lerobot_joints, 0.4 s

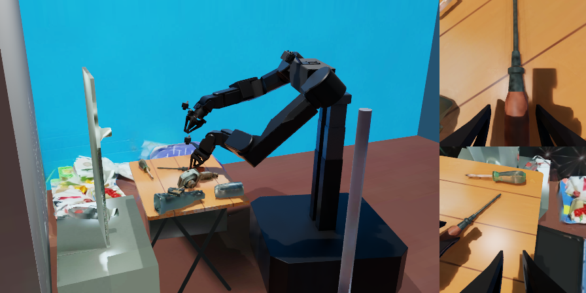R joints -41 54 54 -98 -64 -10 45, 505 -280 149, 61 27 -74, 41 -91 0, 23. L joints 46 4 -80 68 40 50 -59, 487 -108 29, 53 -8 -85, -36 -92 -13, 53. Camera 591 1778 817, -11 -93 -34, -99 12 0
{"right_j1.pos": -40.9, "right_j2.pos": 54.3, "right_j3.pos": 53.9, "right_j4.pos": -97.6, "right_j5.pos": -63.5, "right_j6.pos": -10.5, "right_j7.pos": 44.9, "right_grip.pos": 23, "left_j1.pos": 45.8, "left_j2.pos": 4.1, "left_j3.pos": -80.3, "left_j4.pos": 67.9, "left_j5.pos": 39.8, "left_j6.pos": 50.1, "left_j7.pos": -58.7, "left_grip.pos": 53}

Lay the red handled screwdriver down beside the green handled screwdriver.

{"right_j1.pos": -40.9, "right_j2.pos": 54.3, "right_j3.pos": 53.9, "right_j4.pos": -97.6, "right_j5.pos": -63.5, "right_j6.pos": -10.5, "right_j7.pos": 44.9, "right_grip.pos": 24, "left_j1.pos": 44.9, "left_j2.pos": 4.4, "left_j3.pos": -79.9, "left_j4.pos": 67.2, "left_j5.pos": 39.9, "left_j6.pos": 49.9, "left_j7.pos": -58.7, "left_grip.pos": 53}
